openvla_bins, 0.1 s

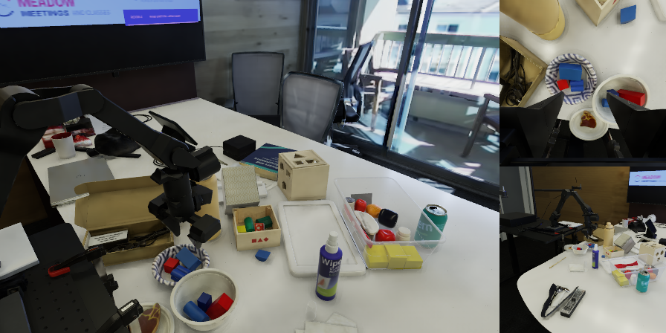R -151 175 746, 4 84 53, 80 29 -52, 68. Camera 638, -1 -89 -46

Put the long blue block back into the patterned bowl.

127 123 120 124 127 131 204
